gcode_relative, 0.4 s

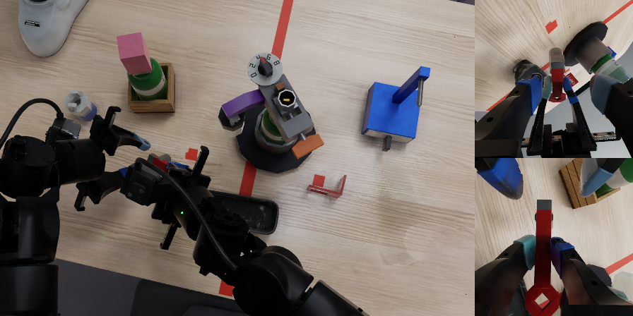R 230 133 85, 56 40 -73, 83 -23 51, 14. L 236 179 103, 28 -63 -72, 80 -26 54, 40. Camera 128 11 821, 19 4 -98, 19 -98 0

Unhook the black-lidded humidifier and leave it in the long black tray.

T1 G91 G1 X-0.6 Y-11.2 Z5.5 A1.6 B-0.1 C-1.6 S0.0
T2 G91 G1 X2.8 Y-6.7 Z3.2 A2.0 B-2.1 C-1.2 S56.3
